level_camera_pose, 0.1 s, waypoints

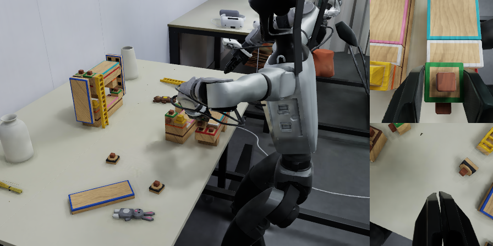R 159 508 1297, -64 77 -2, -2 1 100, 0. L 55 538 984, 23 76 61, 93 1 -36, 31. Camera 638, 0 49 87, 100 0 0
R540627574436577498498501600000 L514634496523576561593501464031

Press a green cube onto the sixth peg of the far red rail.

R540627574437577497497501600000 L514635496523576561593501464000
